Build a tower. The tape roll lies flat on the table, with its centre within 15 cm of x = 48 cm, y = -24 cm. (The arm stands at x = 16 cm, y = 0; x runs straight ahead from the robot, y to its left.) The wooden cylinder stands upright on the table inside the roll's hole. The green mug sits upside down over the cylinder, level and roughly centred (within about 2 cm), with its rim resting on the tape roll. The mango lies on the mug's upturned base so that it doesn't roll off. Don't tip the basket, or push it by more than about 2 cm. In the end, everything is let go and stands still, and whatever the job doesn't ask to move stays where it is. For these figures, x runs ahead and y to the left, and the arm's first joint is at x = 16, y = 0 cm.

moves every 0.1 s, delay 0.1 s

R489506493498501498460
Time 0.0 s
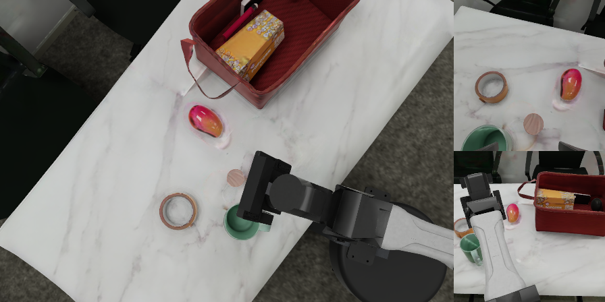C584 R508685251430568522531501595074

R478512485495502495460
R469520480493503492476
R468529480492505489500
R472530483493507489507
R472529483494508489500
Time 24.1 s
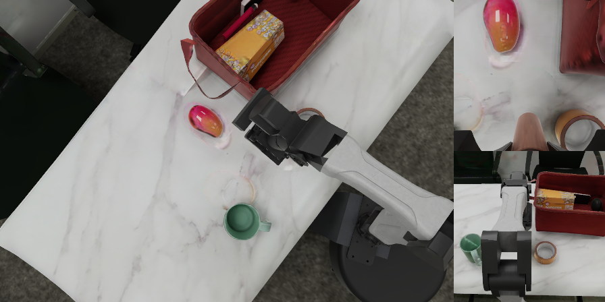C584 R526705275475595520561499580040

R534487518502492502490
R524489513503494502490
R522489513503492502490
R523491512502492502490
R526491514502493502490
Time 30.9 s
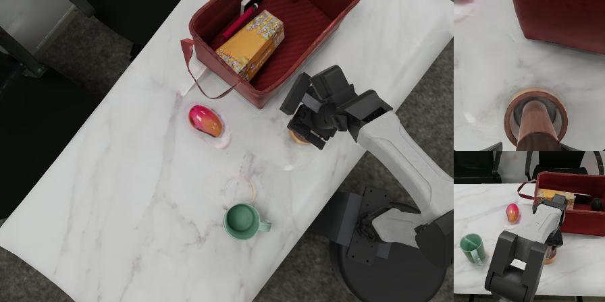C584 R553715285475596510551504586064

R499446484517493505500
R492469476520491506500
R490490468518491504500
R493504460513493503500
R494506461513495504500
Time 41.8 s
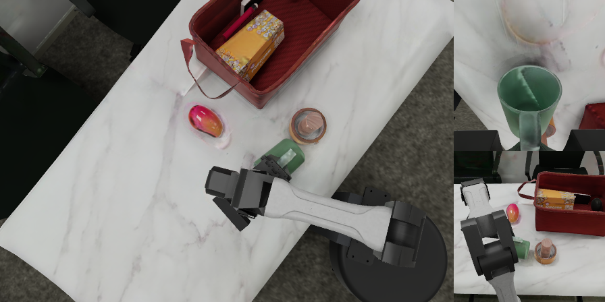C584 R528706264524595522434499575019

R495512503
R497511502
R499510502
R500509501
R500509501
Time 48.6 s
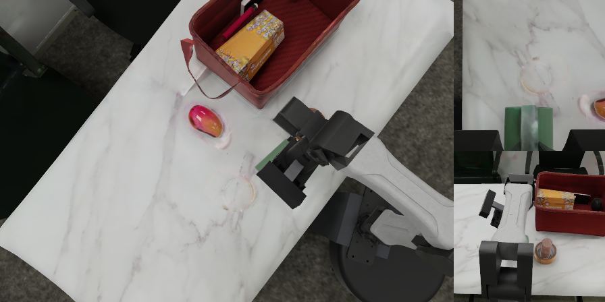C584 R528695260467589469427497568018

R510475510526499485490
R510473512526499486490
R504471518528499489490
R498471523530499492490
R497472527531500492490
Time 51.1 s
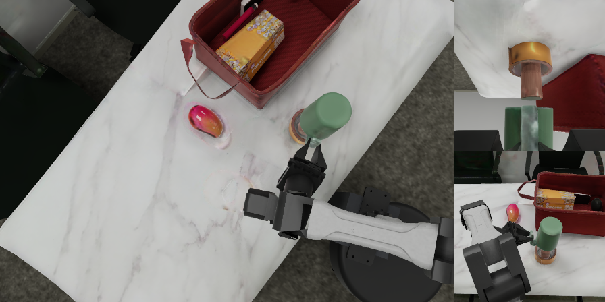C584 R545693275530567568409498542018

R497499503505498495490
R496499503504498496490
R496500503504498496490
R496500502504498496490
R497500502503499496490
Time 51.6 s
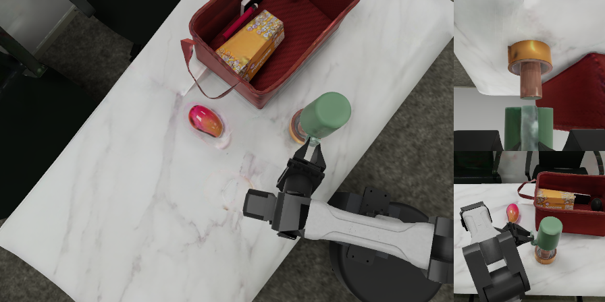C584 R544693276531564571409499541018

R498500501
hold
hold
hold
hold
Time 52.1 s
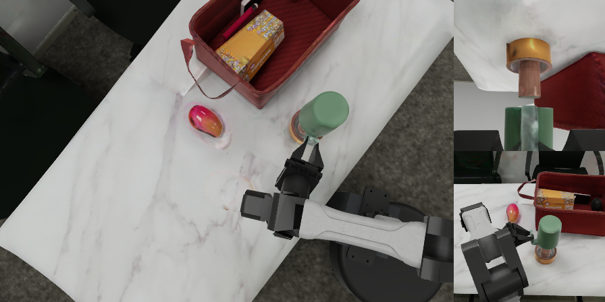C584 R544693276531562572408500540018

hold
R502513500500500499490
R505526500500500497490
R507535499500500495490
R507533499499500495490
R504527500
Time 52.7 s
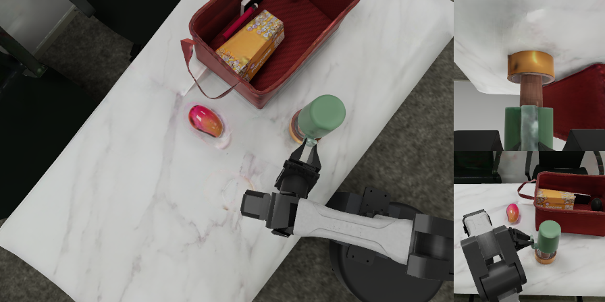C584 R545704276533561572408502540018

R503518500
R503515500
R503514500
R503513500
R503512500
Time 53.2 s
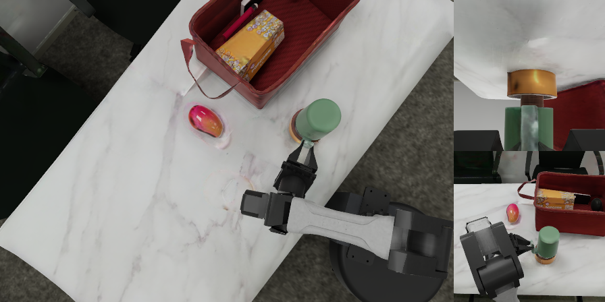C584 R545709276533561572408502540018

R502508500
R501508501500500500490
R499508501
R498508501500500501490
R500506501
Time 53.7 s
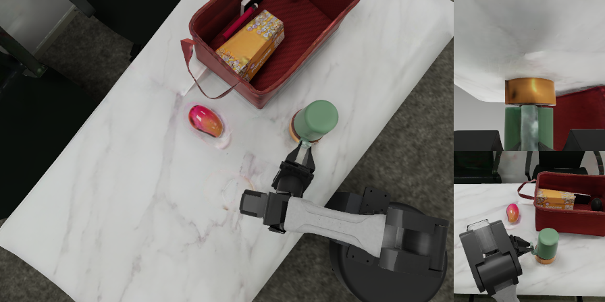C584 R544713276532561572408500540018

R501504500
R503502500
R503502500
R503502500
R502502500
R502502500
R501502500
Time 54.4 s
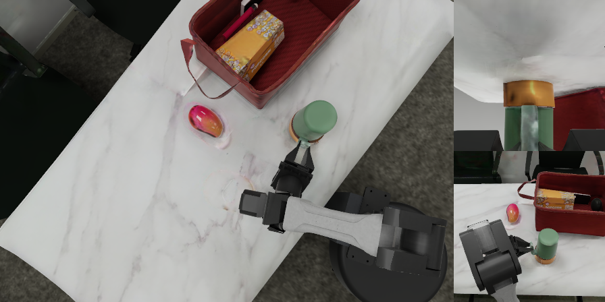C584 R544713276532561573408500540020

R501502500
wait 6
R500501499499500500540
R500501499499500500540
R501501500499500500540
R501501500499500500530
R500501499499500500511
R499500499500500500505
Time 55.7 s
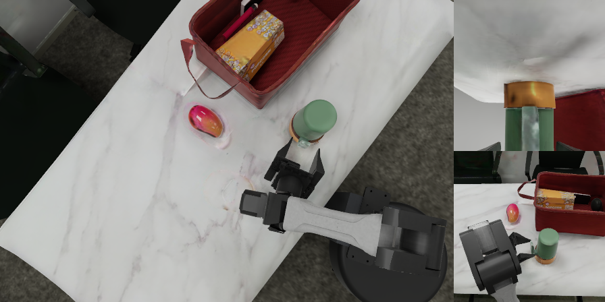C584 R544714276532561573408500540075

hold
hold
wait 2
R495490490
R490481479
R480478475499502510500
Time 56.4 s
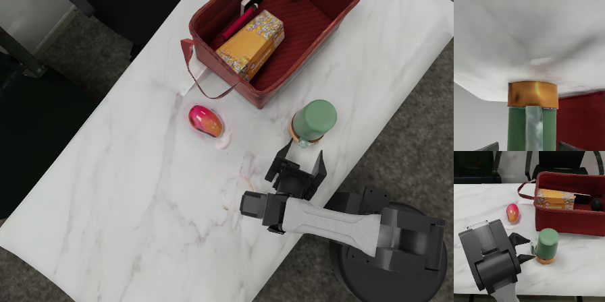C584 R544710272534560572408506538074

R472481477498505520500
R476490488496508525500
R480496496495510526500
R483499501494509527500
R482496504494509528500
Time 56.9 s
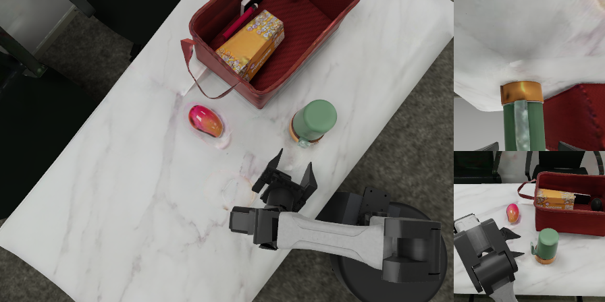C584 R536710268524570568412487545074

R483493505494508528500
R482493505494508527500
R482493505494508527500
R482493505493508527500
R482492505493507527500
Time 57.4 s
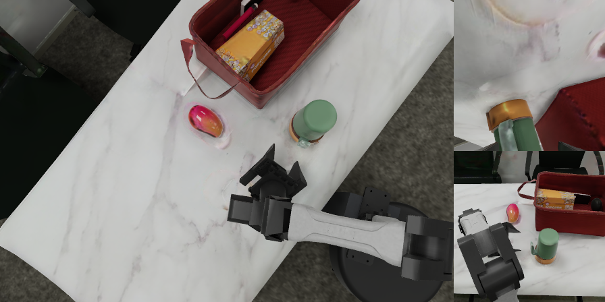C584 R530712271506579561425463555074

R483492505493507527500
R484494504493507526500
R487496504493507525500
R489499503493507524500
R491501502492507523500
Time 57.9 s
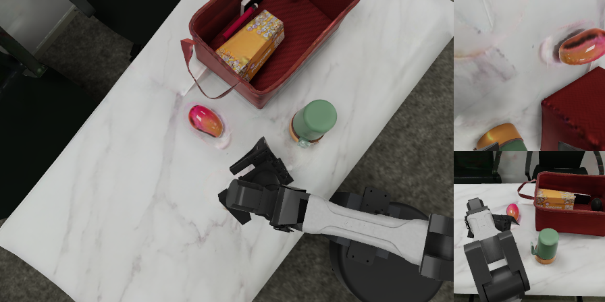C584 R521711274482581555447444565074

R490501502492507523500
R490500502492507524500
R490500502492507524500
R490500502492507524500
R490500501492507524500
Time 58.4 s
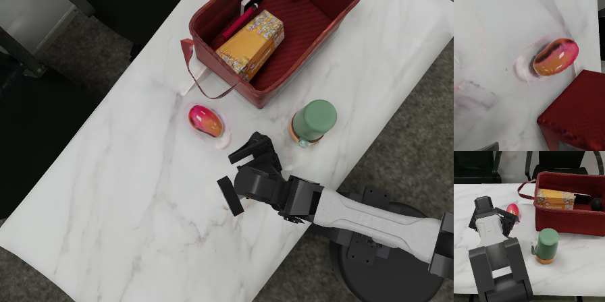C584 R515713276461576551473437573074

R490501501492507524500
R491501501492507524500
R491502502492507523500
R491502501491507523500
R491502501491507523500
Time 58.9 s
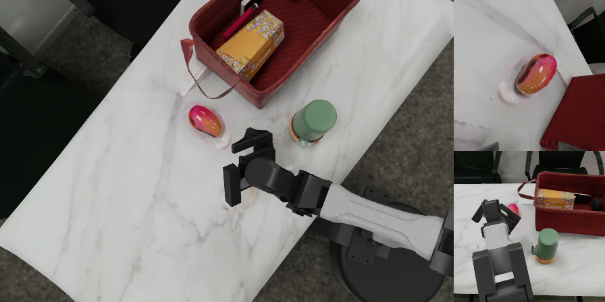C584 R508714279442564550500438579074

R491503501491507524500
R492504501491507524500
R493507501491507523500
R493510501490506521500
R493515501489506520500
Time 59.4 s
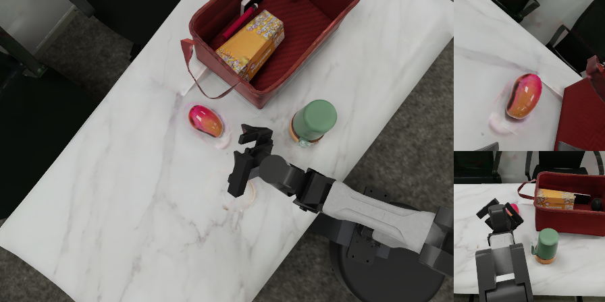C584 R502714281427543553528449581074

R494519501489506519500
R495520501489506519500
R495519501489507519500
R495520502489507519500
R494520503489507518500
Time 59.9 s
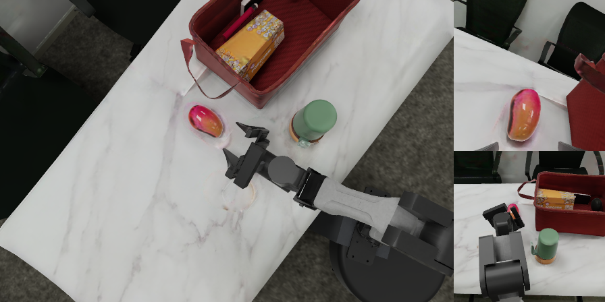C584 R497717282420523555547468582074

R495520505490505512500
R496518507492504506500
R496512508495503503500
R494505508497502503500
R492499509499502504500
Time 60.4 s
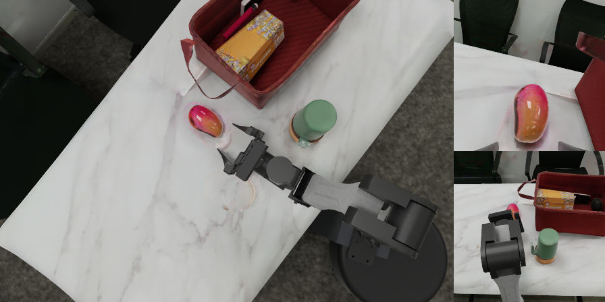C584 R495726283420522556553479582074

R489495511500502505500
R488494512500502506500
R489494511500502505500
R492494509500502504500
R494492508501501503500
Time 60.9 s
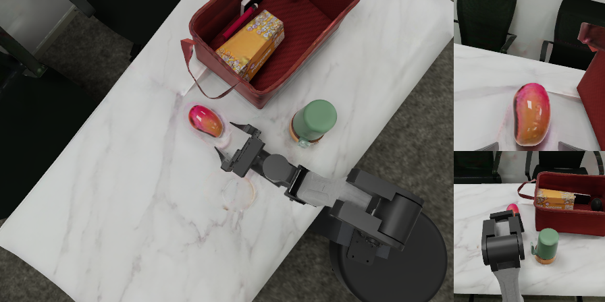C584 R493728285420520557554481582074

R494491507501501503500
R494491507501501503500
R495491507501501503500
R495491507501501503500
R496493506501501503500
R498496503
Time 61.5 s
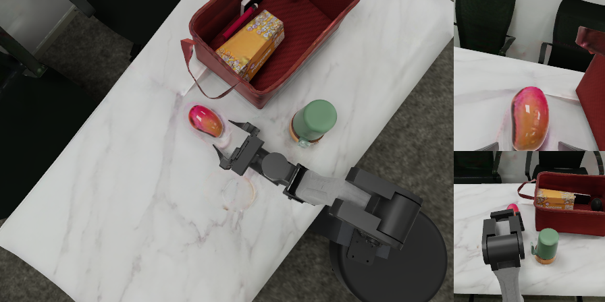C584 R492726286420518558555482582074

R499499501
hold
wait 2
R490502508
R482503513
R483504513
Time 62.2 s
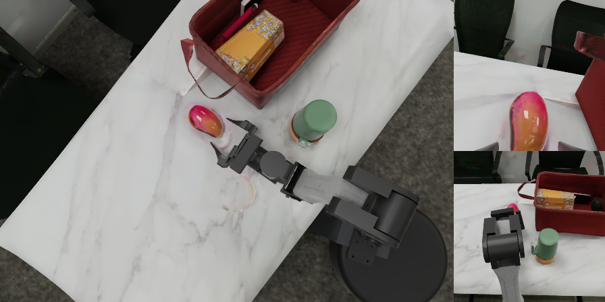C584 R488725289420516558556482581074

R486505509
R488506508
R488505507
R490504506
R492504504
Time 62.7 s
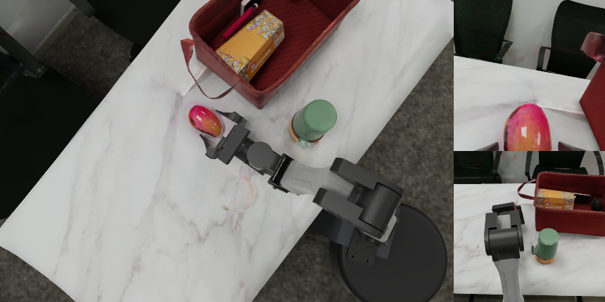C584 R483726293421516559556483581074

R494504503
R494505503
R494505504
R493504504
R495504503
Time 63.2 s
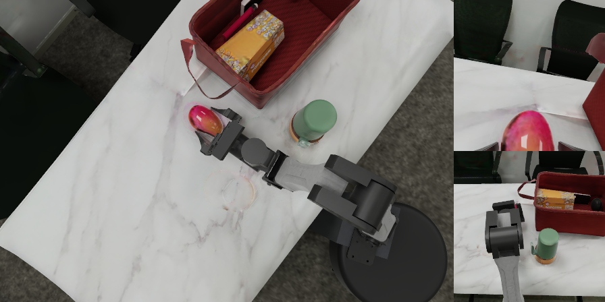C584 R479727295421516559556483581074

R497503501
R499504499
R500504499
R500504499
R500504499
